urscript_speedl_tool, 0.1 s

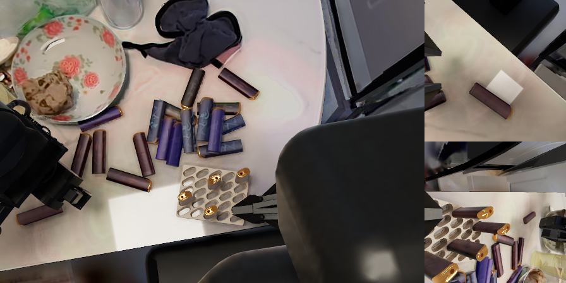R 52 844 79, -83 56 -4, -5 -1 100, 0. L -216 791 105, 11 99 -7, -78 13 61, 33. Camera 874, 0 97 22, 100 0 0

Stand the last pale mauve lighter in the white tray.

speedl(in_tool([0.000, 0.000, 0.000, 0.00, 0.00, 0.00]), a=5) # right
rq_move(255) # right
speedl(in_tool([0.072, 0.045, 0.002, -0.10, -0.23, 0.48]), a=5) # left
rq_move(173) # left
